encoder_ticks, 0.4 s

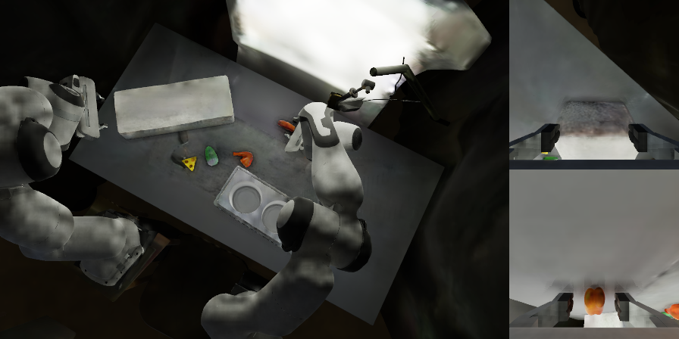R joints -11 52 21 -100 49 141 95, 624 -81 16, 0 71 -70, -100 0 0, 46. L joints 29 11 11 -147 -53 145 4, 339 495 102, 26 -33 -91, 79 62 0, 77. Camera 212 -154 1340, 16 9 -98, 48 -88 0
1918,2640,2288,911,2602,3647,3134,46,2380,2173,2172,373,1448,3702,2096,77

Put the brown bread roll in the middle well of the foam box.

1922,2641,2284,915,2597,3640,3139,47,2380,2173,2172,373,1448,3702,2096,78
